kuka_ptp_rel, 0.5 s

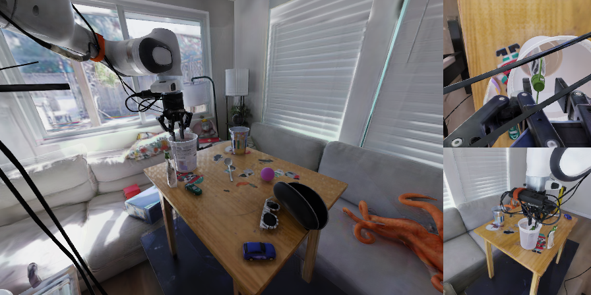R joints -7 -2 26 -109 1 107 117, 518 184 145, 0 0 -100, 99 -12 0, 33. Camera 200 -388 357, 64 66 -38, 71 -70 -3

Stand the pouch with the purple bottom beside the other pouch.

PTP_REL {A1 0.15, A2 0.30, A3 -0.02, A4 -1.88, A5 -0.12, A6 2.12, A7 0.17}
GRIP(29.3)
